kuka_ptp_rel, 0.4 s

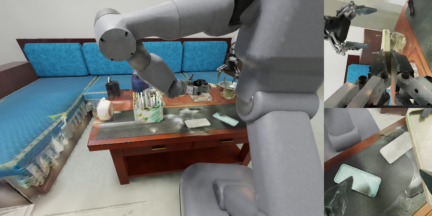R joints 23 63 -70 83 31 23 -80, 338 25 255, -54 31 -78, 33 93 13, 88. L joints 117 -23 -28 -119 58 -21 -31, 267 135 250, 56 -81 -17, -24 3 -97, 8. Camera -485 389 550, 85 5 -53, 6 -100 0

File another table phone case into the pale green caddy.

R: PTP_REL {A1 1.71, A2 -4.97, A3 -4.24, A4 -0.29, A5 4.61, A6 2.87, A7 -1.52}
R: GRIP(88.1)
L: PTP_REL {A1 21.80, A2 -5.74, A3 -18.93, A4 -3.89, A5 -20.21, A6 -2.87, A7 -0.82}
L: GRIP(0.0)
